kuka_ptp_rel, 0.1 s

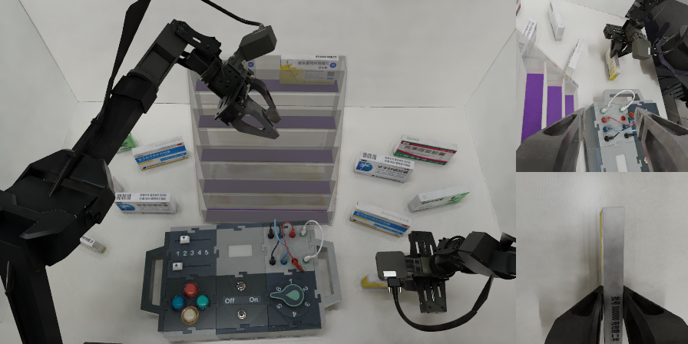R joints -10 6 59 27 24 -125, 226 -288 53, 7 19 -98, 100 2 7, 12. L joints -18 28 -25 -53 93 70, 408 -3 333, -31 -74 -60, -93 11 34, 42. Camera 14 7 862, 49 2 -87, 3 -100 0

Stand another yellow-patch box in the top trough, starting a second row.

R: PTP_REL {A1 0.06, A2 -2.13, A3 -1.48, A4 -1.40, A5 4.57, A6 2.62}
R: GRIP(7.0)
L: GRIP(43.8)
